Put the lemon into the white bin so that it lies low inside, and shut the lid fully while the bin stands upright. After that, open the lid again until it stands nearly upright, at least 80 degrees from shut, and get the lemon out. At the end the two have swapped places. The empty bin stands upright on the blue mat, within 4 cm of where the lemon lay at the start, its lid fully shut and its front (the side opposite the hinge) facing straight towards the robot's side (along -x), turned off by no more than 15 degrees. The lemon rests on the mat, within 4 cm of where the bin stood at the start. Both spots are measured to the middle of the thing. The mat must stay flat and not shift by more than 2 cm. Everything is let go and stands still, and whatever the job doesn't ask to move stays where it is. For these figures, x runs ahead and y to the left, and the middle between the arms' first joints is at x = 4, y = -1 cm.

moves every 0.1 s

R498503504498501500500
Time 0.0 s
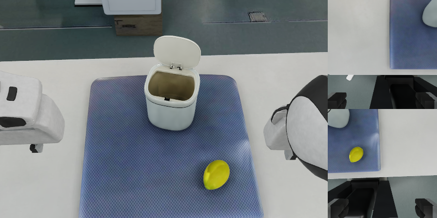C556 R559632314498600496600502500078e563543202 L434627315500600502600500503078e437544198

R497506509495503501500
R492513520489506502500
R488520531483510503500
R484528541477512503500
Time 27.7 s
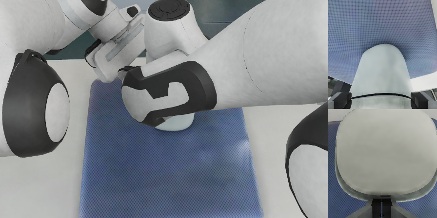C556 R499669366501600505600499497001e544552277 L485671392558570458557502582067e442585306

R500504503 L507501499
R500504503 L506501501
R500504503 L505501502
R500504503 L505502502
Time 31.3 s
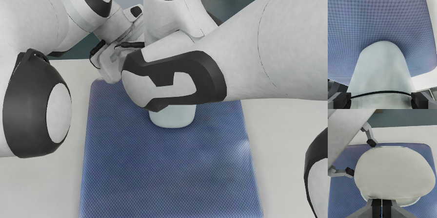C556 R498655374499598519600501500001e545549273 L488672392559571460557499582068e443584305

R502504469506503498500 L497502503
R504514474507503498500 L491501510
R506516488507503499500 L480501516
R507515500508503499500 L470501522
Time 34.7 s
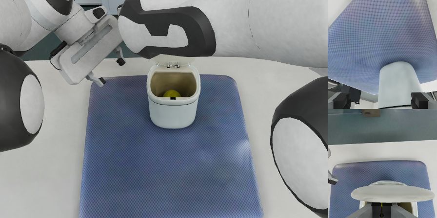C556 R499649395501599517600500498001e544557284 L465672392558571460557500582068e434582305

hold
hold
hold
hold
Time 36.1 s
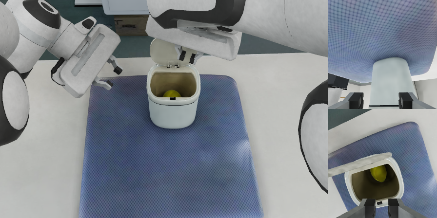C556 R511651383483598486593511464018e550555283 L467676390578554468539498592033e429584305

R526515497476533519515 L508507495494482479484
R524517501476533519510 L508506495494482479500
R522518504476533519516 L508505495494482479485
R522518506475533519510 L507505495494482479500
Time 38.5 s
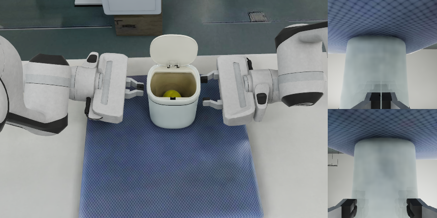C556 R521680385400507499501500400058e580587306 L484681387599514498502501600001e423587306

R498504502 L501498500
R499502501
hold
R501498500
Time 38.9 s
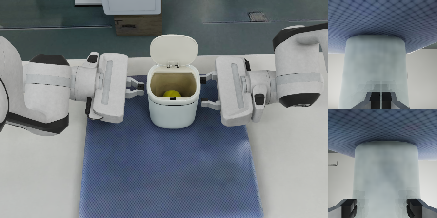C556 R520682386400506498502500400058e579589307 L484681387599513498501501600001e423587306

R502498499
R502499499
R501499498
R501499498
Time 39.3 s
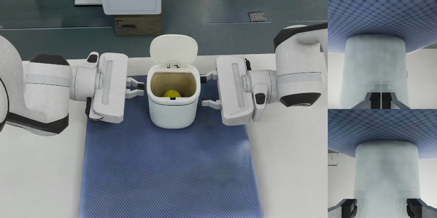C556 R521681386400506498502500400058e580589307 L484681387599514498501501600001e423587306

R500499498
R500499498
R500499498
R500499498
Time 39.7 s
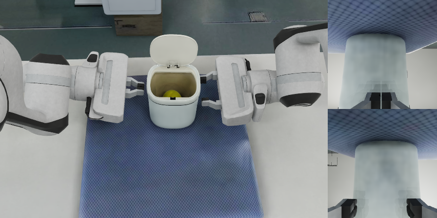C556 R520681386400507498502500400058e579589307 L484681387599514498502501600001e423587306

R500499498
R500499498
hold
hold
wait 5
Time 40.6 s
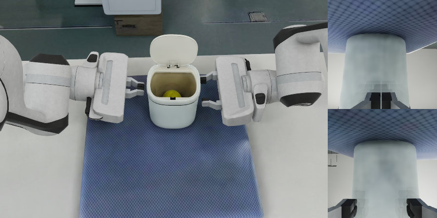C556 R520681385400507498502499400058e579588307 L484681387599514498502501600001e423587306

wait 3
R499500501 L501500501
R498500501 L502500501
R496500501 L504500501
R494500501 L507500501
R491500501 L510500501
R489500502 L512500501
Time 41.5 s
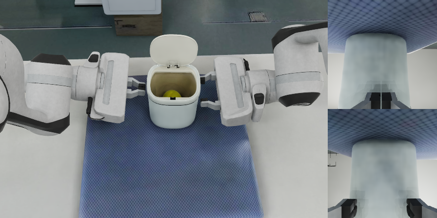C556 R519681385400507497503499400058e579588307 L485681387599514498502501600001e423587306

R483500502 L518500500
R478500503 L523499500
R477500504 L524500500
R473500503 L527500499
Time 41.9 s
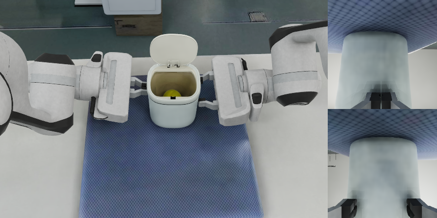C556 R518681385400508497503500400058e578588307 L487681387599514499501501600001e424587306

R472500503 L527499498
R472500502 L527499498
R472500502 L527499497
R472500501 L527499497
R472500501 L527499496
R472500501 L527499496
R472500501 L527499496
R472500501 L527499496
R472497501501500501500 L527496496
R472493501502500501500 L527492496502501499499
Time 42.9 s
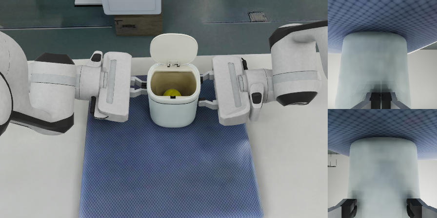C556 R518681386400508497503500400058e578588307 L487681388599515500500501600001e424587306

R472486503507500501500 L527485497507501499499
R472480503512500501500 L527478498511501498499
R472479506522499501500 L527476500520502498499
R472480508530499501500 L527477502528502497499
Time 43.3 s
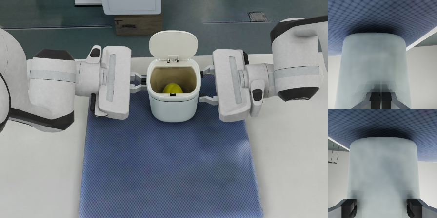C556 R518677387400509498503512401058e578585306 L487677389599516502500488599001e424584305

R472485510536499501500 L527481504535502497499
R472489511540499501500 L526484505538501496499
R472491512543499501500 L526486506540501496499
R472492514544498502500 L526486507542501496499
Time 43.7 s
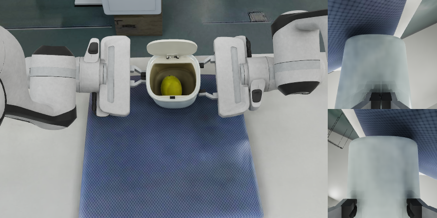C556 R518674390401510500505547412058e578584305 L487675392598516509500452588001e424582304

R472493515545498502500 L526486507543502496499
R472494516546498502500 L526486507544502495499
R472497515547499502500 L526489506545503495499
R473500515548499502500 L527491505546503495499
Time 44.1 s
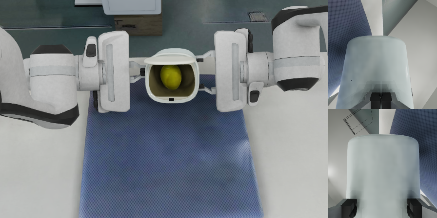C556 R518672393401510502507580441058e578584305 L486673395598512514502419558001e423582304

R473503515549500502500 L527494504546503495499
R474504515549500503500 L528496504546503495499
R474503515549500503500 L528497503547503494499
R474502514549500503500 L528496502547504494499
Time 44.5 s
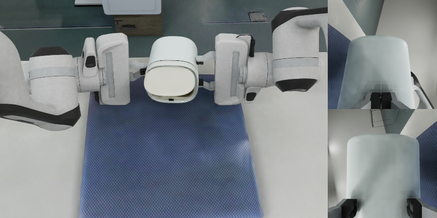C556 R518672394400509504508598484058e579585305 L486672396598508518505401516001e421584304

R474499513549500503500 L528495501548504494499
R474497512549500504500 L527493499548505493499
R473496510549500504500 L527493498548505492499
R473495509550500504500 L527495497548505492499
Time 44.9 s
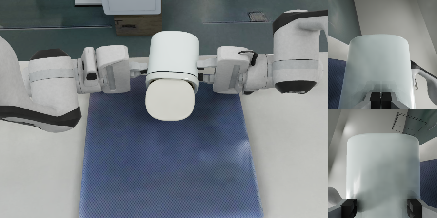C556 R518673394400506506508595530058e581586306 L486672396598502518508405469001e419586305

R473496508550500504500 L527497496548505492499
R473497507550499504500 L526499496548505493499
R472497506548499505500 L526500496546505493499
R472497505546499505500 L526501496545505494499
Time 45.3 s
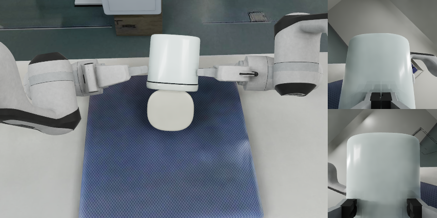C556 R518673395400503507507571570058e582588306 L487672395599496516508429430001e418589305

R472496504538498505500 L526501496537506494499
R472496504530498505500 L526500496529506494499
R472495504520498506500 L526499497518505494499
R472494504513497506500 L526499498511505494499
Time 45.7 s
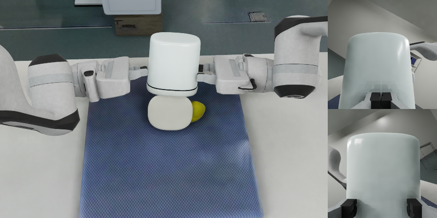C556 R518674395400501508507551586058e583589306 L486673395599493513508449414001e417591306

R472494503508497506500 L526498498506505494499
R472494503506497506500 L526498497504505495499
R472494502505497506500 L526498497503505495499
R472494502505497506500 L526498497503505495499
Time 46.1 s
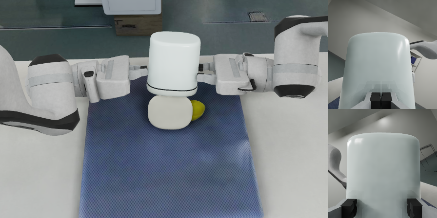C556 R518674395400501508507549587058e583589306 L486673395599493513508451413001e417591306

R472494502504497506500 L526498496503505495499
R472494502504497506500 L526498496503505495499
R472491503499497506500 L526495497498505495499
R472489503494497507500 L526493498493505495499
R472482505482498507500 L526486500480505495499
R473476506471498507500 L526479501469504495499
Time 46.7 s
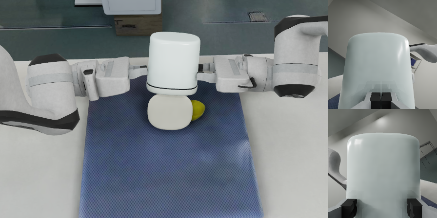C556 R518673395400501508507557582058e583589306 L486672396599492513506443418001e417591306

R474471504462498507500 L527474500461504496499
R475468502458499507500 L529471497456503497499
R477470494455499506500 L531474489454502498499
R479473486454499506500 L532477480452502499499
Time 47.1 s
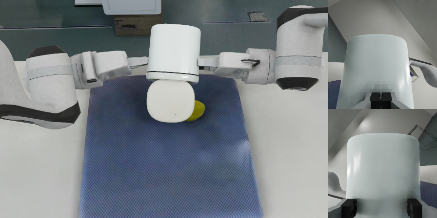C556 R518667396400503507506585552058e583585305 L487666397598494516503414448001e418586304

R481477479453500505500 L534481472451503499499
R482479475452500505500 L536483467451503499499
R483480472452500505500 L537483464451504499499
R484481471452500505500 L537483463451504499499
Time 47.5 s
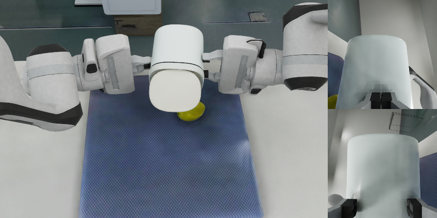C556 R520664390400506507506600506058e583578301 L489663392598500519502400494001e419578301

R484482469452500505500 L538483461451504499499
R485483467453500504500 L539483459451504500499
R489488459453500504500 L543487451451503500499
R492493451453500504500 L546491443451503499499
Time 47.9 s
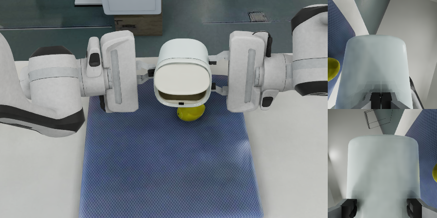C556 R524661381401509505506591459058e583571296 L492661383598507517500409541001e422570296

R495498441452499505500 L550496433451503499499
R497502434452499505500 L552500427451504499499
R498504430452498505500 L552502423451504499499
R498504429452498504500 L552502422451504499499
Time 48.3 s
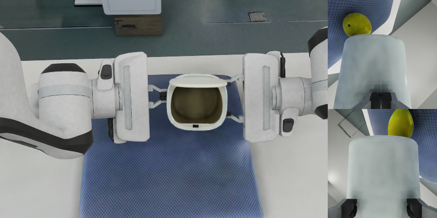C556 R531664364400509503504561421058e584564290 L500664366598513513498438579001e425564291

R497503430453498504500 L552501423451504499499
R496503432454498504500 L551500424452503499499
R494508440460497504500 L549504432458503499499
R491513447465497504500 L546509438463503498499
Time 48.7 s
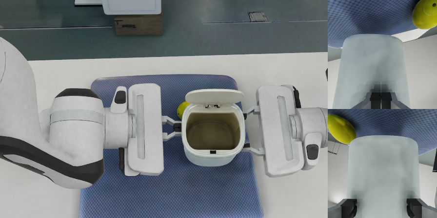C556 R539668345400510500502521402058e585560285 L507669348598516507497478598001e428560288

R487522460474497504500 L542516452473504498499
R484528471481497504500 L539522463480504497499
R481528483488497504500 L536521475487503496499
R479528492492497504500 L535521484490503496499
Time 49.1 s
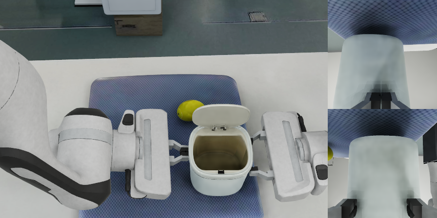C556 R542675335400510499502503400058e587561285 L510676337598518504497496600001e430561290

R477525498496497504500 L533518491493503495499
R476522502498497503500 L532514495496503495499
R476517506499496502500 L532509498497503495499
R477514507500496502500 L532505499499504495499
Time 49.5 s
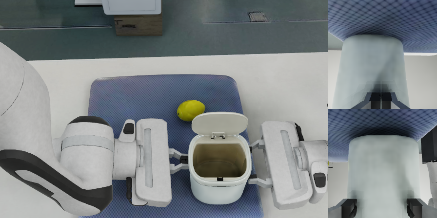C556 R542679333400509499501499400058e589564288 L510681336598518504496501600001e429565293

R477510507501496502500 L533502499500504495499
R476509507501496502500 L532501499500504495499
R476509506501496502500 L532501499500504495499
R476509506501496502500 L531501498500504495499
R476509506501496502500 L531501498500504495499
R476509506501496502500 L531501498500504495499
R475509506501496502500 L531501498500504495499
R475509506501496502500 L531501498500504495499
R479508506501496502500 L528501498500504495499
R483508506501496502500 L524500498500503495499
R492506507501495502500 L514499498500503495499
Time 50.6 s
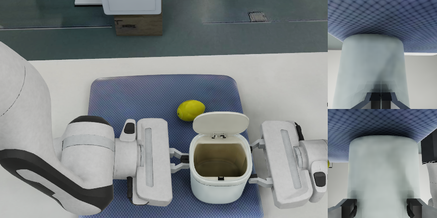C556 R542680334400509498502499400058e589565288 L511681336598518504496501600001e429565293

R501505507501495502500 L505498499500502495499
R510503508500495502500 L494496499500502496499
R520501508500495503500 L482495499500501497499
R526491511500497501495 L470486498500501501514
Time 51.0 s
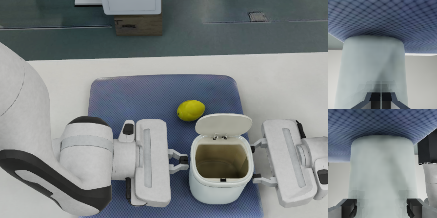C556 R545679334401509494506500400056e589565288 L509682336598518504496501600002e429564292

R530483515500499499495 L462476497500501505513
R526472520500500490494 L457461495500502511532
R521461523500500481494 L455450492500502516518
R514455526500500470494 L455443489500502520532
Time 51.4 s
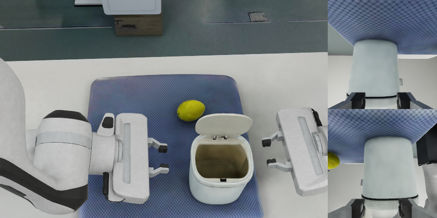C556 R553673339402518495505499400041e587560283 L497675336596528504496500600038e429555282

R508453527501501460494 L454441486500502524519
R498454531501501455494 L455443485500501525533
R491455533501501453494 L456446484500501524518
R481459538501501455494 L464457486499500520517
